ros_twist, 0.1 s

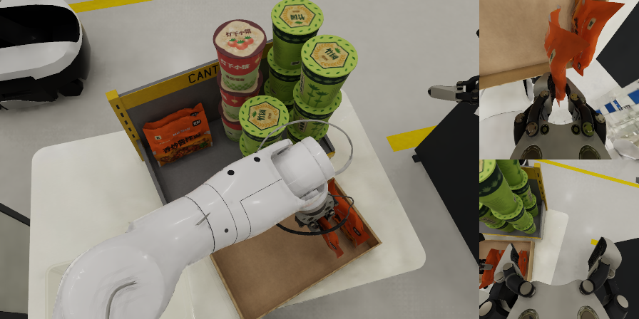R 492 -438 407, 79 21 -57, 25 -97 0, 125. L 357 -169 177, -14 -33 -93, 21 -93 30, 16. Camera 196 63 897, 44 -13 -89, -28 -96 0

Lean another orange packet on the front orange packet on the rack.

right_twist: {linear: {x: 0.000, y: 0.000, z: 0.000}, angular: {x: 0.00, y: 0.00, z: 0.00}}
right_gripper: {position: 0.126}
left_twist: {linear: {x: 0.022, y: 0.042, z: 0.115}, angular: {x: -0.04, y: -0.05, z: 0.84}}
left_gripper: {position: 0.000}
